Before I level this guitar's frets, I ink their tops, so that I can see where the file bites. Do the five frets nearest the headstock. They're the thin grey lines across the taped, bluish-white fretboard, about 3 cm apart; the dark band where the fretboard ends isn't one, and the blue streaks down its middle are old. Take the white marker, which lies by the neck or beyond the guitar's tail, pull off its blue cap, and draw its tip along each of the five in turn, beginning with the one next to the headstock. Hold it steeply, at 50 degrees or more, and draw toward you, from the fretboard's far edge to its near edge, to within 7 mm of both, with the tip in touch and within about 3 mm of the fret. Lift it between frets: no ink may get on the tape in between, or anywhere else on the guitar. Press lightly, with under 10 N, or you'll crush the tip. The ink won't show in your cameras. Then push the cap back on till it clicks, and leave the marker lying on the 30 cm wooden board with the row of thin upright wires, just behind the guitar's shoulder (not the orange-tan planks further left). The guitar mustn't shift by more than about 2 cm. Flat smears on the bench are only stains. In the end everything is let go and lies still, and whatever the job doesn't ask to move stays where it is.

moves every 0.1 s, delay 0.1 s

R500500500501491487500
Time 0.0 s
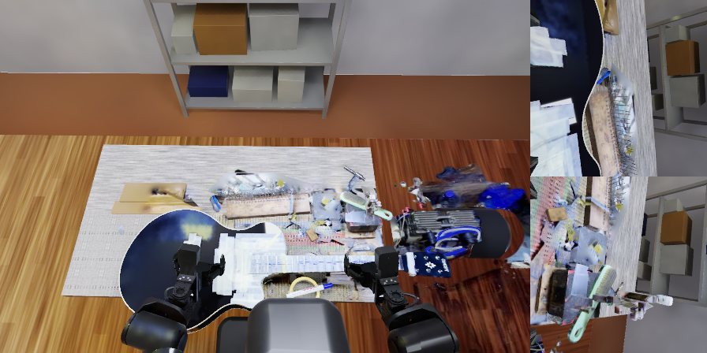C563 R570755319490556582599499513108e590749203 L455760320512559580599501485107e436751205

R500500500502483474500
R498502499503475464500
R496502498503470459500e599431528
R497504497502469457500
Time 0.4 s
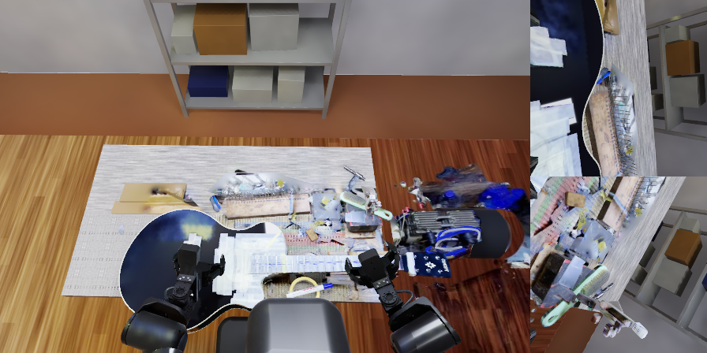C563 R570754319490555583584460537108e614736208 L455760320512559580599501485107e436751205

R499503498503470456500
R499502498504470456500
R499501498503470456500
R500501498503469454500e510469525
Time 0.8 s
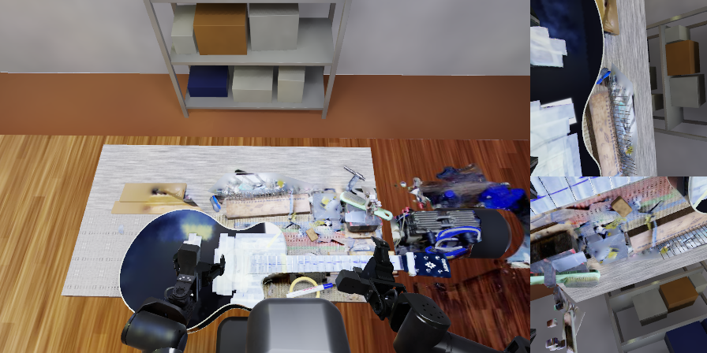C563 R570754319489555583528422556108e638708228 L455760320512559580599501485107e436751205

R502502497504465447500e507475511
R504503496505461439500e508471502
R506505493506457431500e508467497
R510508491507455425500e508464494
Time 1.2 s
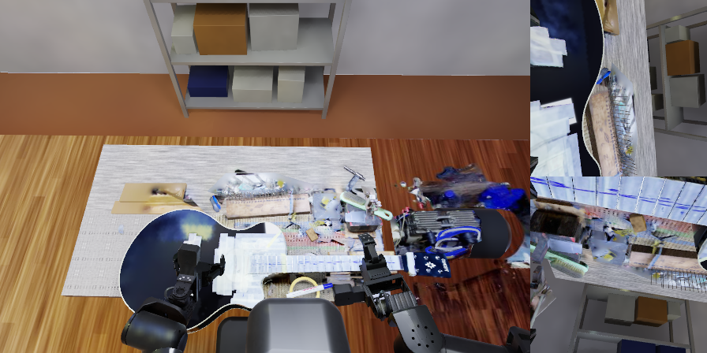C563 R567752321485554583477417551108e640700233 L455760320512559580599501485107e436751205

R515510492507456423500e507464493
R519510496508460428500e505469494
R518504502508465438500e503478497
R512498504507469448500
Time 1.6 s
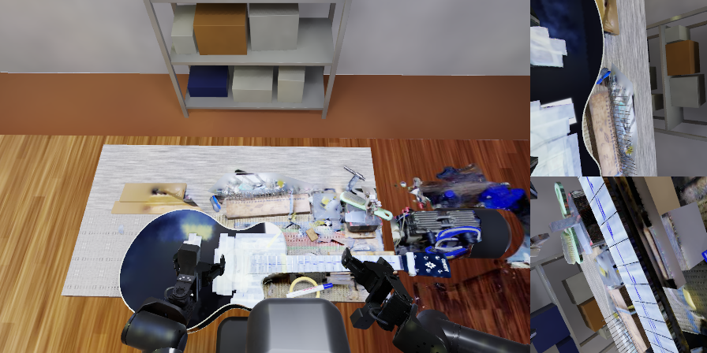C563 R568756317487557581405470506108e642690232 L455760320512559580599501485107e436751205

R505494506507471455500
R501493505506471458500
R499493505505471459500
R498493505505475465500
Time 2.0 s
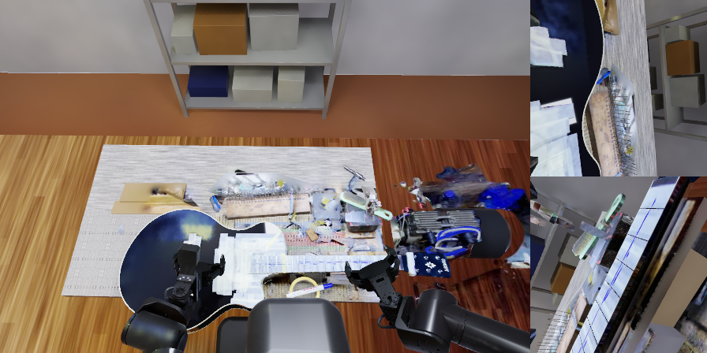C563 R571756318490557581415537463108e642689234 L455760320512559580599501485107e436751205

R496494504505478470500
R487498494500486481493
R478501486496493491493e491528521
R472501483493492492483e485535530
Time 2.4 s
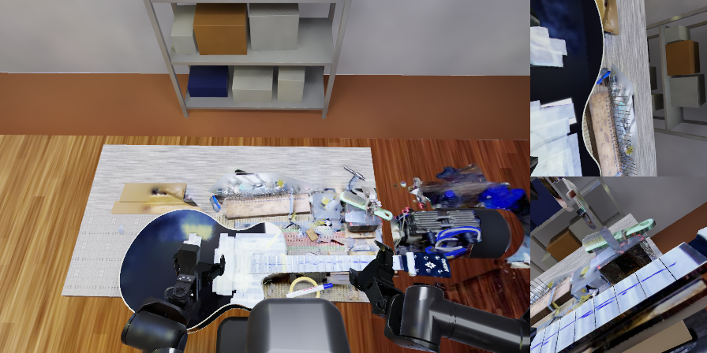C563 R568756316491559580447565446104e640695243 L455760320512559580599501485107e436751205

R470504479490491491486
R480499490495494495491
R482499494495493495486
R481503486491491491488
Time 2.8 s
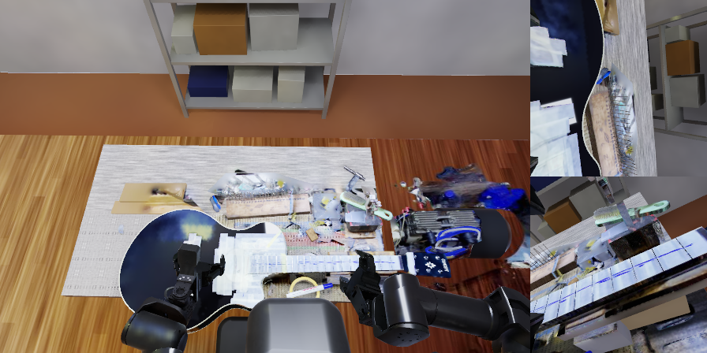C563 R560757308490569572460564434087e632706256 L455760320512559580599501485107e436751205

R474503485490489490479e473494552
R476504486489488490486e474478552
R480504487489487489480
R480503486490487490487
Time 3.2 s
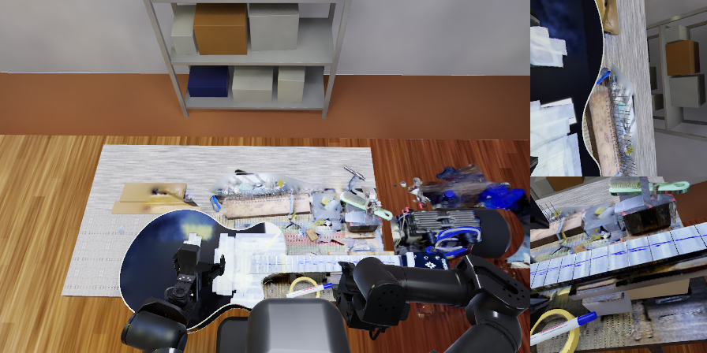C563 R550759300490581558480556419064e621705273 L455760320512559580599501485107e436751205

R478504484490486491482
R478504483490486491488e466473536
R476507483490486492486e463475533
R475509485491486493491
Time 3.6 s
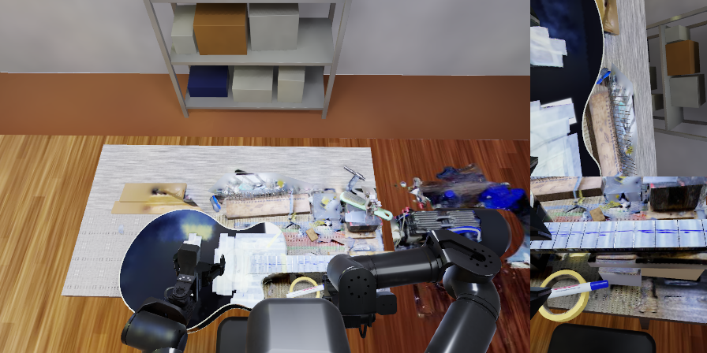C563 R541762292491590542504543410044e608698287 L455760320512559580599501485107e436751205

R478518489492489495495
R483522494494493497500e476507510
R487521495495495498500e482505507
R490515498498496498500
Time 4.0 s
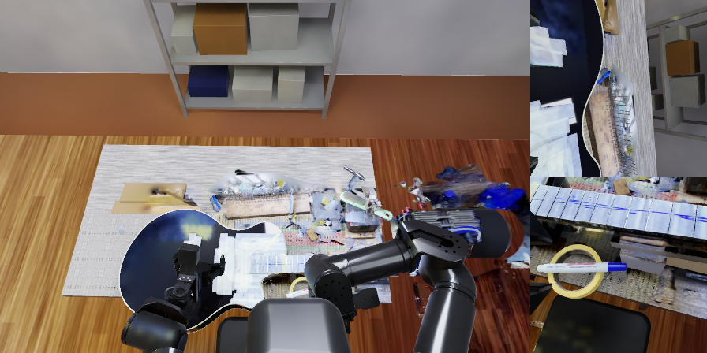C563 R533769288492595532519533407037e596698294 L455760320512559580599501485107e436751205

R495514500
R498513501
R499511501e498497501
R498508501e498490504
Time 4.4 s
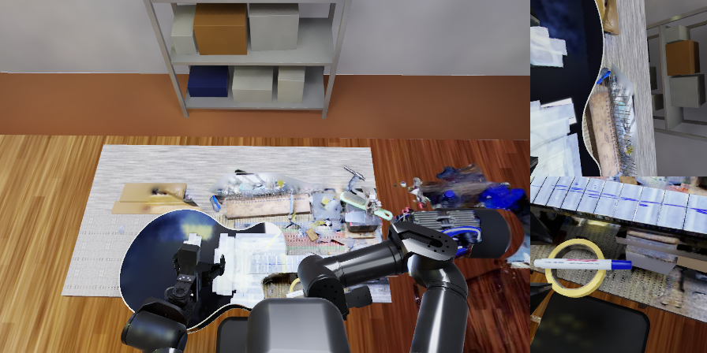C563 R531774288493595530522531407037e593701294 L455760320512559580599501485107e436751205

R500505503
R500506502
R500506501e498491503
R499506501e497486505
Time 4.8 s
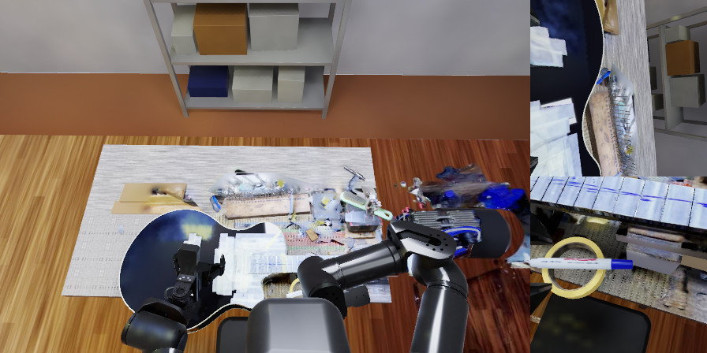C563 R531777289493595530522531407037e592699295 L455760320512559580599501485107e436751205

R500504503
R501502500
Re499495502
Re499495502
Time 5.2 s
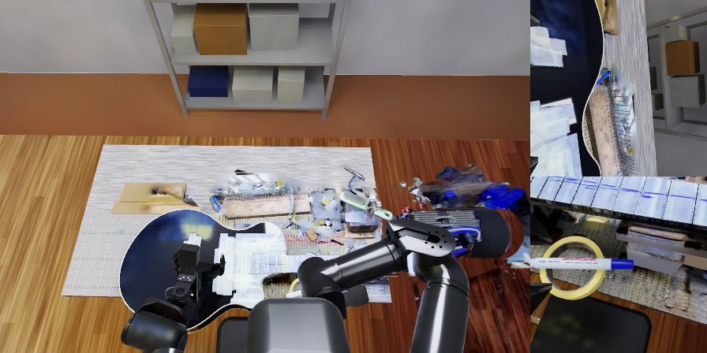C563 R531779289493595530522531407037e592696296 L455760320512559580599501485107e436751205

hold
hold
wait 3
R499509504
R498518508
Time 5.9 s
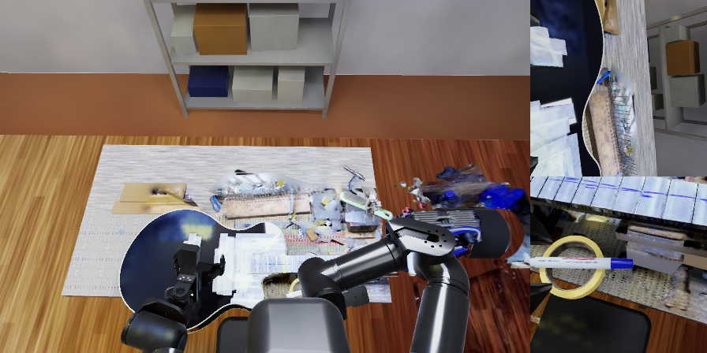C563 R530779289493595530522531408037e591695296 L455760320512559580599501485107e436751205

R499524508499501500495e497503501
R499523507499501500495e495495503
R502519508
R502511505
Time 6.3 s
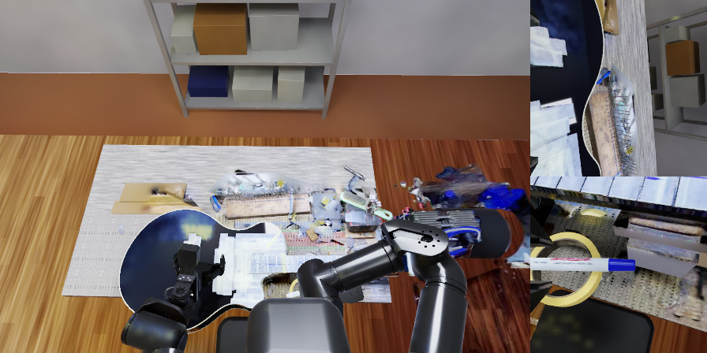C563 R529788293492595530522531407033e590697296 L455760320512559580599501485107e436751205

R501510502e494492504
R500511503e492490505
R502509506
R501508504
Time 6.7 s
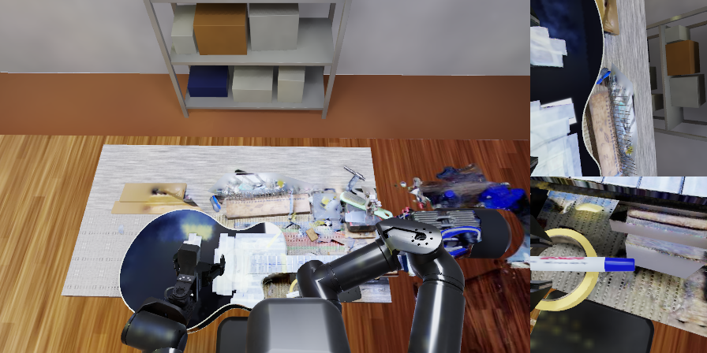C563 R529792294492595530522531407033e588695297 L455760320512559580599501485107e436751205

R501507502
R501505501
R501505501500500500495e496496502
R500506502500500500495e495497502
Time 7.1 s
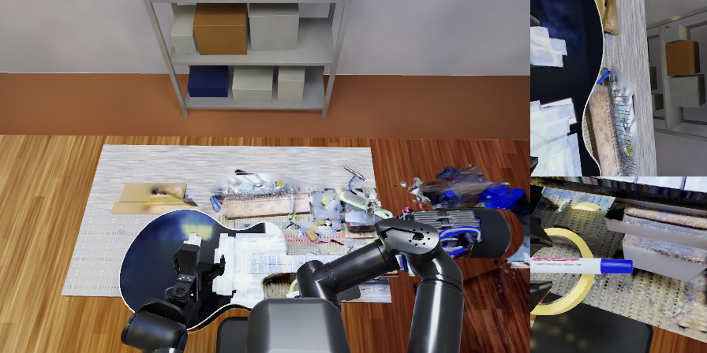C563 R529794295492595530522531407032e588695297 L455760320512559580599501485107e436751205

R501506504
R500504503
R501502500500501500472
R501501500500501500472
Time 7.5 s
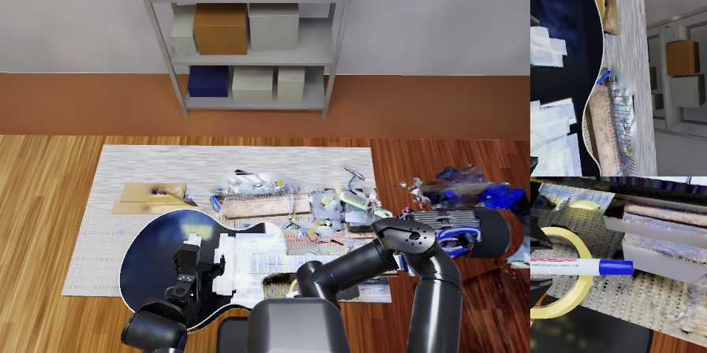C563 R529796295492595530522531408022e587695298 L455760320512559580599501485107e436751205

R501501500500500500484
R501501501500500500486
R501501501500500500486
R501501501500500500486
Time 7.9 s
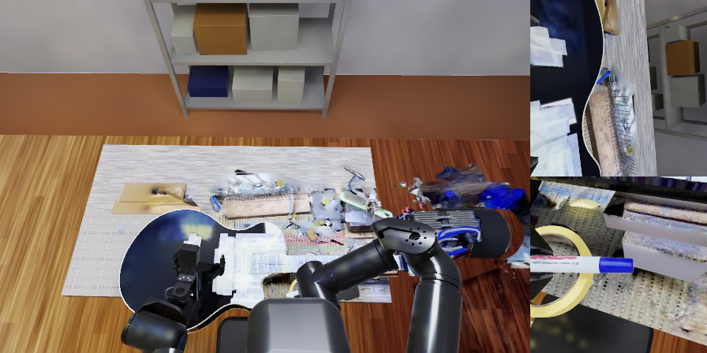C563 R529796295492595530522531407015e587695298 L455760320512559580599501485107e436751205

hold
hold
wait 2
R502487496
R502473492
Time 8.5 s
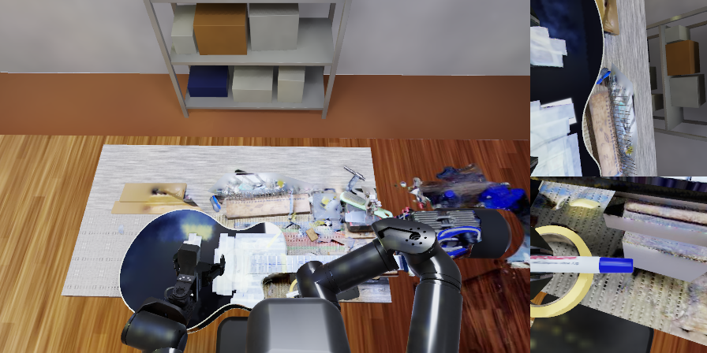C563 R529795295493595530522530407015e587694298 L455760320512559580599501485107e435751205

R500464493
R500463494 Le487496500
R501463494 Le484495501
R500475498e498474502 L495502500
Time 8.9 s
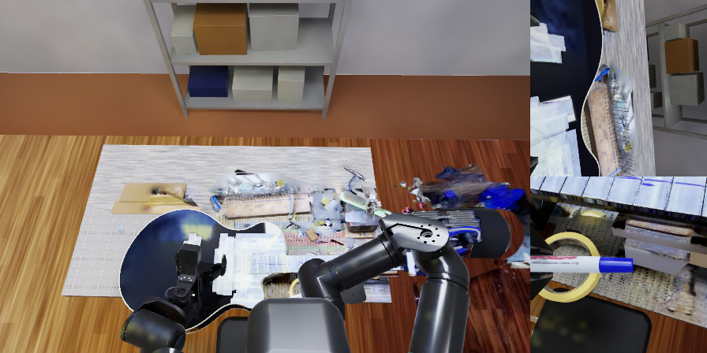C563 R531782290493595529522530407015e589687298 L456760320513559580599500484107e433751205

R500474501502501501490e499471501
R502468499502502500490
R500463500502502501490 Le481494501
R499465508505507506490 Le478492502
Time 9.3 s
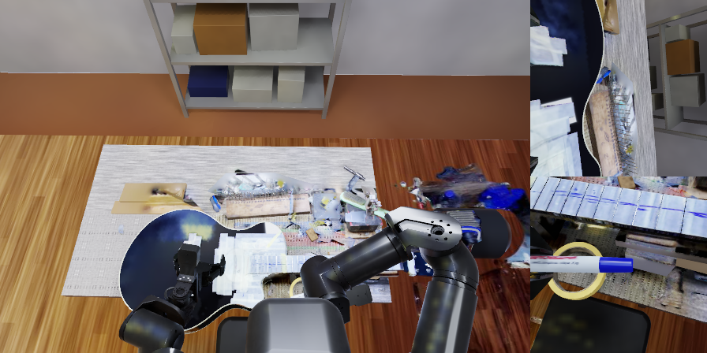C563 R531771289493595530520531407015e590677298 L456760320512559580599500484107e432750205

R499467516508513509490 L496501501
R501474518508515510490 L500500500
R501479520509514511490 Le483493501
R502483519508514511490 Le479491501
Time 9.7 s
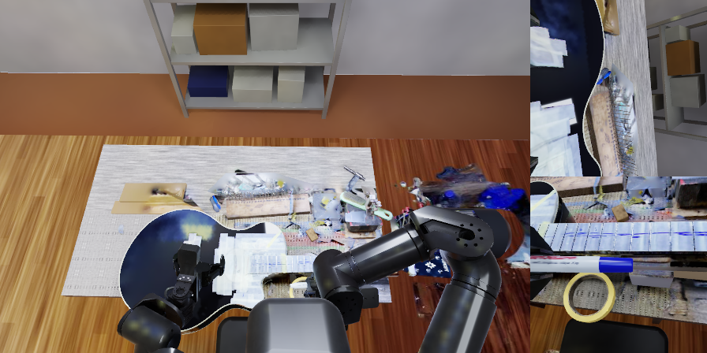C563 R531759295487590541499541409015e597670294 L455760320512559580599501484107e428749205

R501485519507514512490 L498502500
R501487518507514513490 L512497499499503498500
R501488517506514513490 L523494499498507497500
R501489516506513513490 L531490502499511495490e483498523
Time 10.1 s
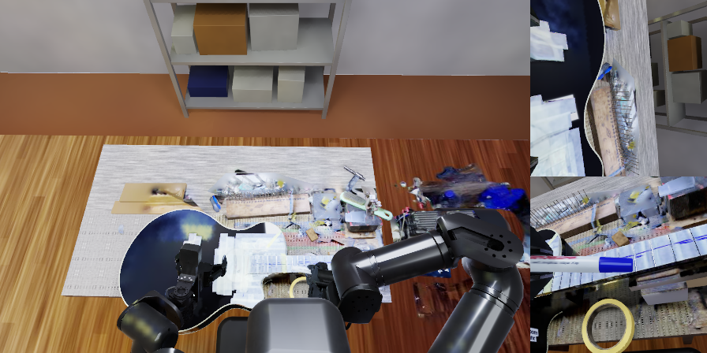C563 R531753303482583553473548416015e608672289 L458760319515560578598499481107e424748207

R501489517506512514490 L535488503499513493490e476494525
R501494509503507508490 L518494502499508496493
R501494509503508509490 L517494502500508495492
R500491514505510513490 L525493500500513493493
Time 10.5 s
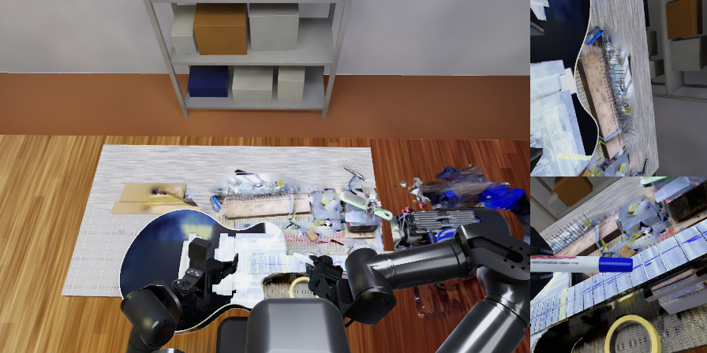C563 R531749309477575562454547425015e616676283 L470757320532559574594491466097e419747215

R502491516505512515490 L528492500500515492488e473486516
R501491516505511515490 L527492501501514491492e474485515
R501492516505511515490 L526493500501514491488
R501492516505510516490 L526494499502514491492
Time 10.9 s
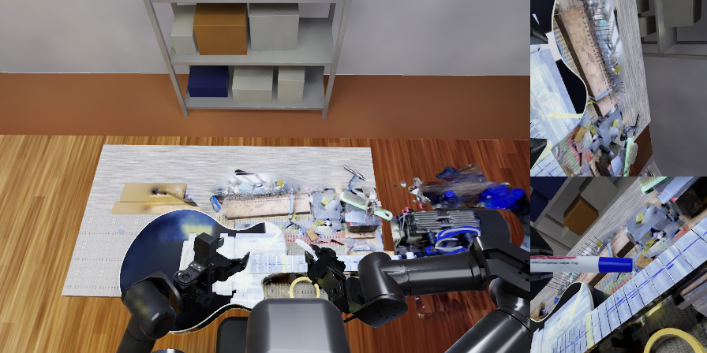C563 R531745316472565571433540438015e623681276 L482753320555552566582481446084e412744219

R502492516504509517490e515519479 L526493500503513490487
R503491516504509517490 L527495499503513490491
R502491517504509517490 L528495501504512489487
R502492518504509517490 L528495502504511489491
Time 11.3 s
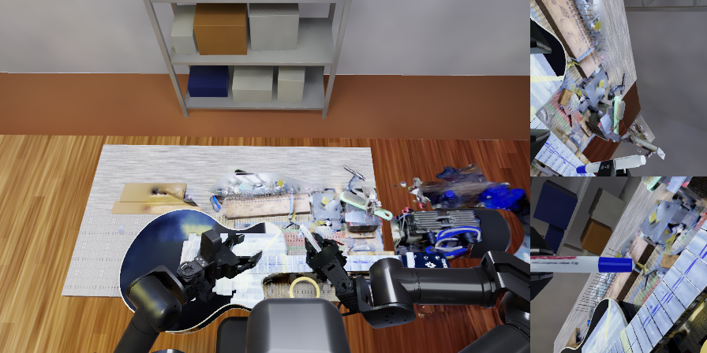C563 R531741323467552579417525449015e629688269 L494750321574539555566475429069e409742222

R503491520503509517490 L531497503504510488486
R503491520503507517490 L533497506505510488490
R504491520504506515490 L532500507503507491485
R504494517502505512490 L526501510502503494490
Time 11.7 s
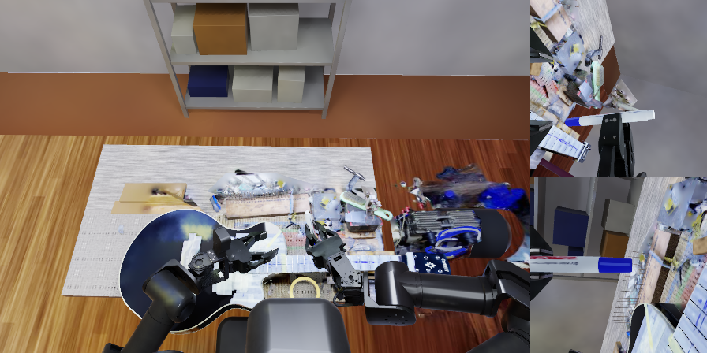C563 R531736331464539585409505459015e631692265 L507748322587522544549473417053e413745227

R503495514501503509490 L521500509501501495494
R503494512502503507490 L516500508500501496500
R502496507501502504490 L507500505500500497500
R501498506501501503490 L504501506499498498495
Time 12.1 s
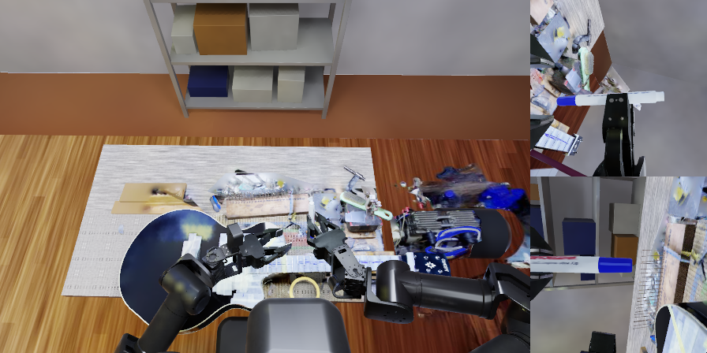C563 R531734336464533587407494464015e632694264 L516748325590516540544473414046e419748232

R501496508501501504490 L505502506498498499495
R501496507501501503490 L506502507
R500496506501501502490 L503501507
R500497505500501502490 L502502506
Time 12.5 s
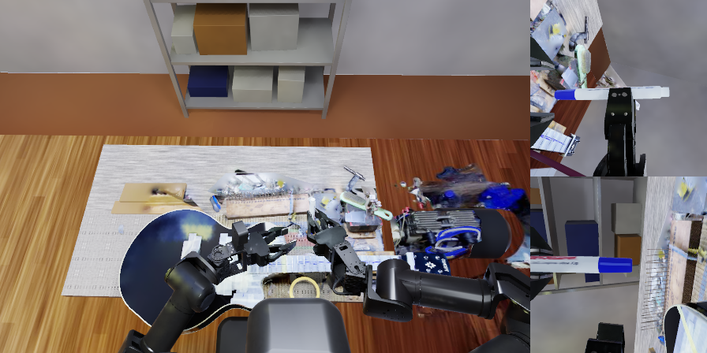C563 R532733338463531588407490465015e632695263 L520748326590516540543473414041e421749234

R500497505500501503490 L502502506
R500497505 L502502505
R500498505501500502490 L501502505
R501497504 L500502505
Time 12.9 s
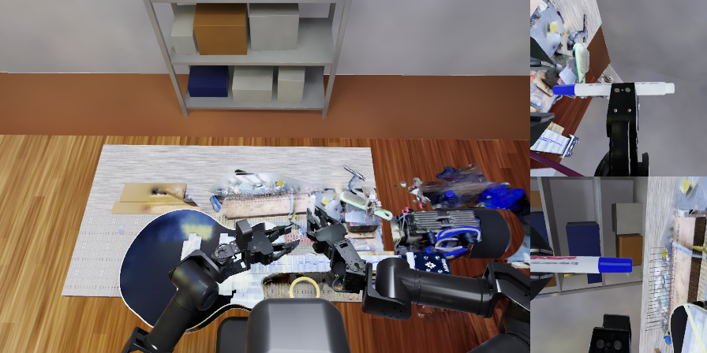C563 R531732340463530588407487465015e631695264 L522749327590516540543473414041e423750236

R501498502 L498502504
R501499502 L496502504
R501499501 L495502504
L495501503
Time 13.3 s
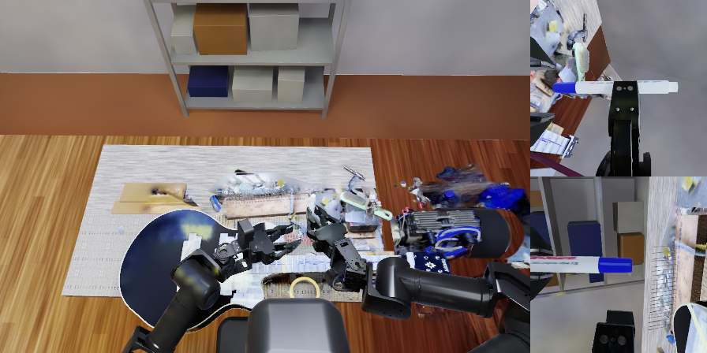C563 R531732340463529588407487465015e631695264 L523749327590516540543473414041e424750236

L496501503
L497501502
L498501501
hold
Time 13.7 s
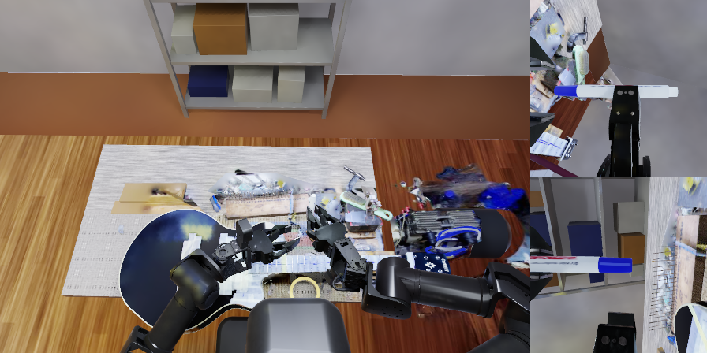C563 R531732341463529588407487465015e631695264 L522749328590516541544472415041e423750236

hold
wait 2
L507502502501500499500
L514503505
L519502505500500499492
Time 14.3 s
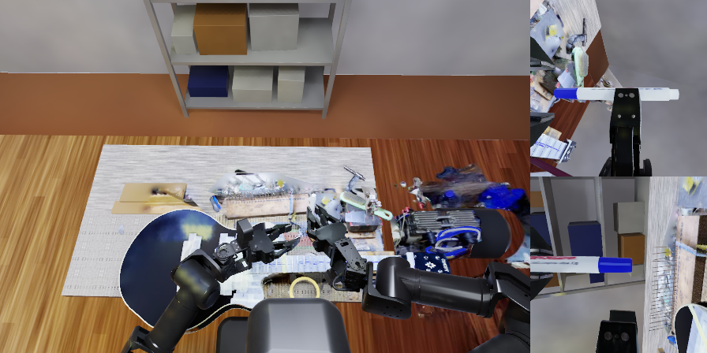C563 R531732341463529588407487465015e631695264 L523750329589515542545472415041e424750237

L518501506501500499492
L516501505501500499494
L512500504
L508499503
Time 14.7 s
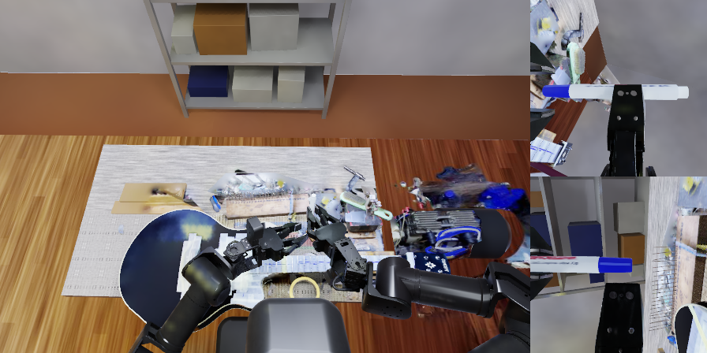C563 R531732341463529588407487465015e631695264 L530751331589514543545472415033e429752239

L507499503
L507500503
L507499503
L506499503
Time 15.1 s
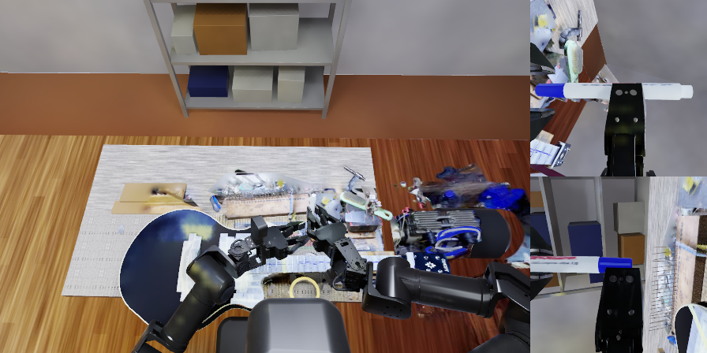C563 R531732341463529588407487465015e631695264 L532751332589514543545472415033e431752241

L506499503
L506500503
L504499502500500499467
L502498501500500499467
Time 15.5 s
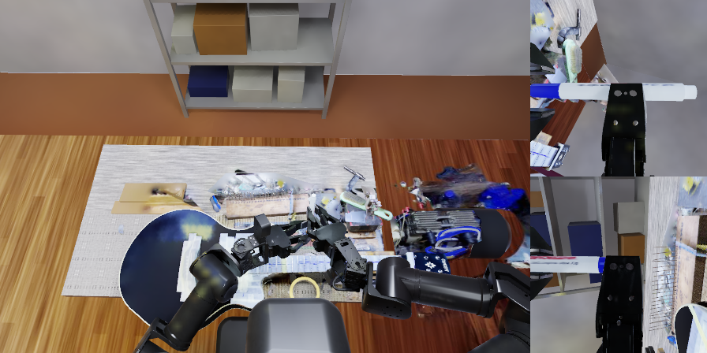C563 R531732341463529588407487465015e631695264 L534752333589514543545472415026e432753242

L501499500500500500480
L501499500500500500487
L501499500500500500487
L501499500500500500487
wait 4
R500497501501500501490
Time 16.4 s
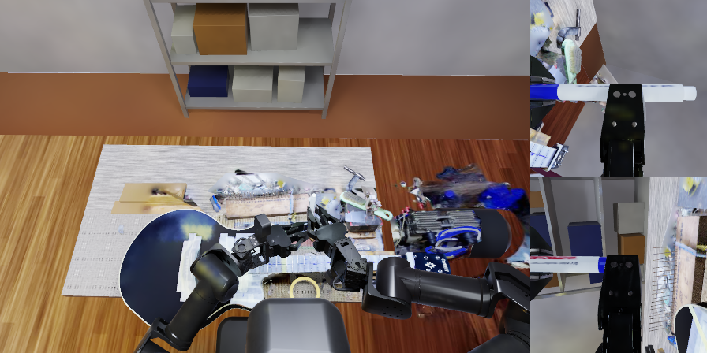C563 R532732341463529588407487465015e631695264 L534752334589514543545472415014e433753242

R500495502502501501490
R499493503503501501490
R499490504504500501490
R500487505503500501490
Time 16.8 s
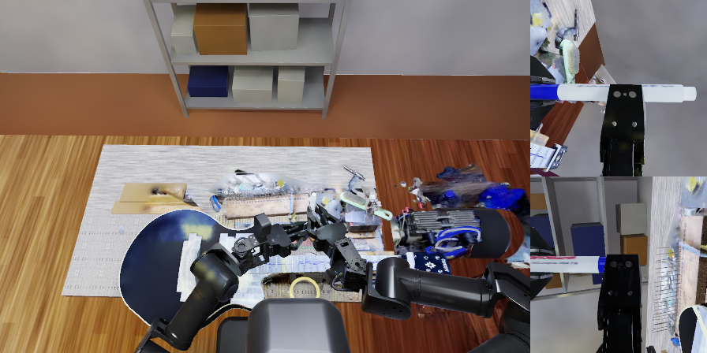C563 R532731341464527589407487466015e631695264 L534751334589513543545472415014e433753242

R500485506 L501502498
R503479507 L501503498
R506473508503500501490 L500504498
R520477503504500501490 L500506498
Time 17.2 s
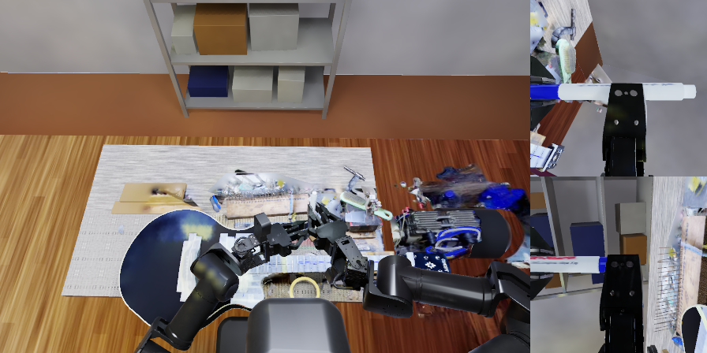C563 R532728342463528589407486465015e632694262 L535750334589512543545472415014e433753243

R532488497503501501490 L499505499
R538504491 L499498502
R524505493 L499498502
R524507493 L499498501
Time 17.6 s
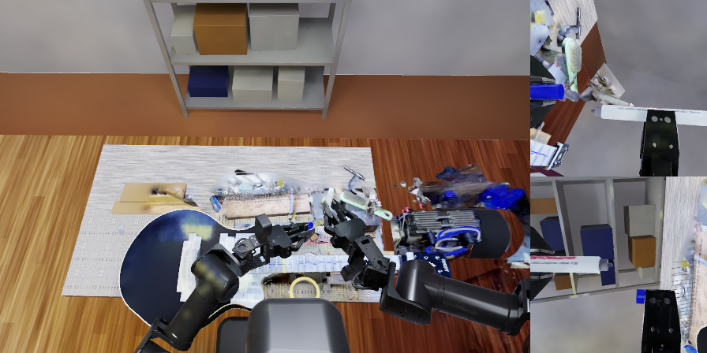C563 R543724341463524590407486465015e638690251 L535752333589514542545472415014e433753242

R528509489 L499499501
R536512488498501499490
R524509492
R524508492
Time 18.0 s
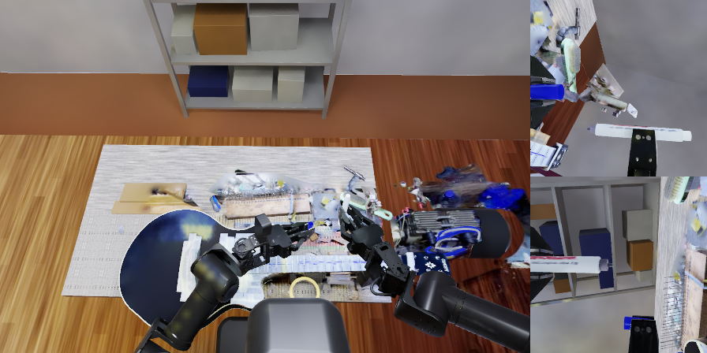C563 R554726338463525589407486465015e642687239 L535751333589514543545472415013e433753242

R529510489
R537512488
R526509493498501499490
R526509493
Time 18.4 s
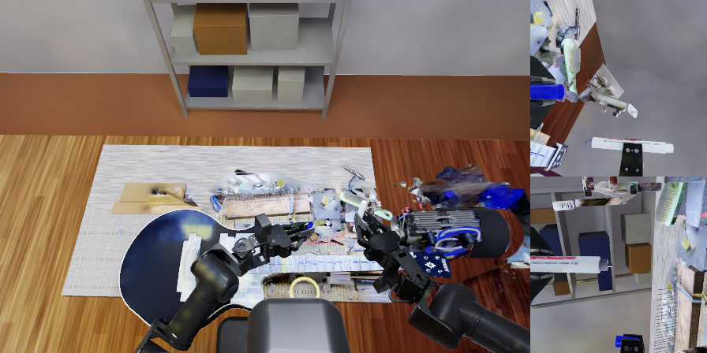C563 R565729334462525589407486465015e643684227 L535751333589514543545472415013e433753242

R530509490
R538512489498502499490
R526510492e498488485
R526509492e498487488
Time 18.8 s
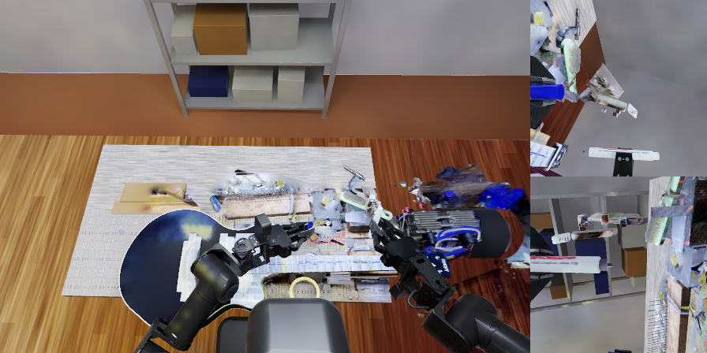C563 R576731331462527589407486465015e643681218 L535751333589514543545472415014e433753242

R530512489
R537514489
R525511492
R520518493498501499490
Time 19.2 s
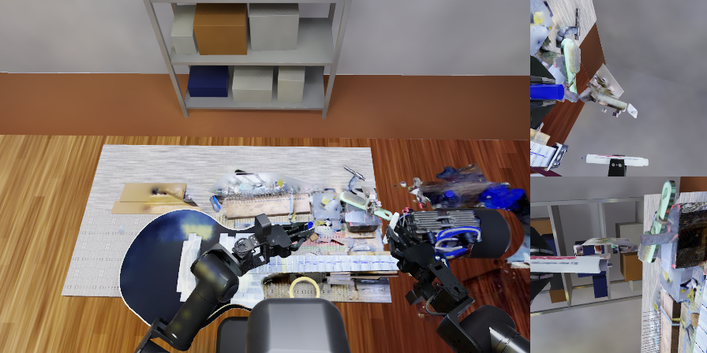C563 R586735328463527589407486465015e642677212 L535751333589514543545472415014e433753242

R518524494
R519526494
R514522494
R509515496
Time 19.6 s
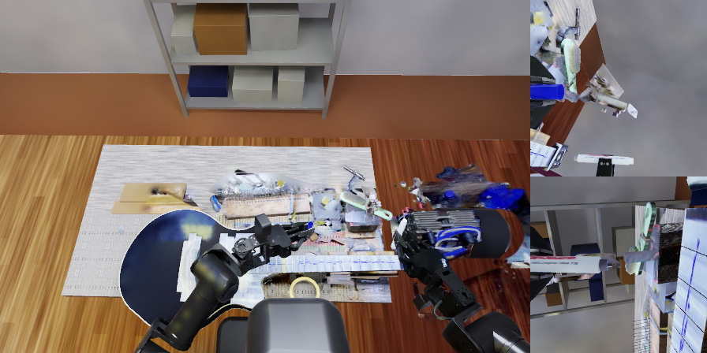C563 R593742326463528589407487465015e642677212 L535751333589514543545472415014e433753242

R504514497
R502513499
R502514499
R502512499
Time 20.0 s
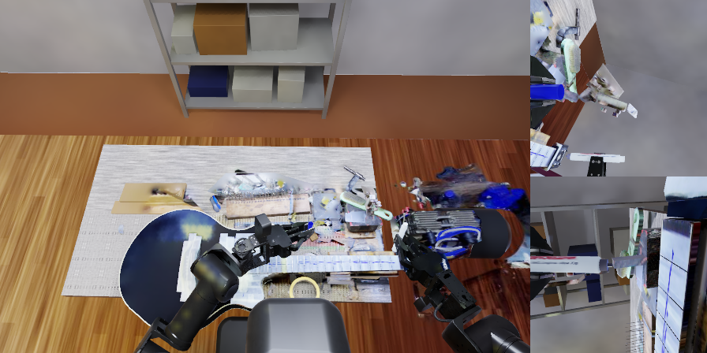C563 R595747325463528589407486465015e642678214 L535751333589514543545472415014e433753242

R501511498
R501510499
R502509499
R502509499
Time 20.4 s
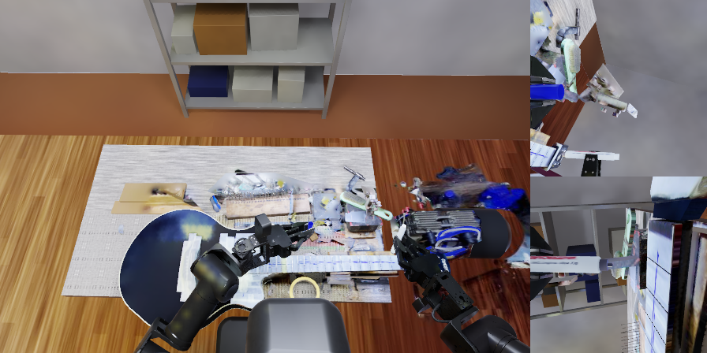C563 R595750325463528589407486465015e643680216 L535751333589514543545472415014e433753242

R502508499
R501505499
R501503499
R501503499
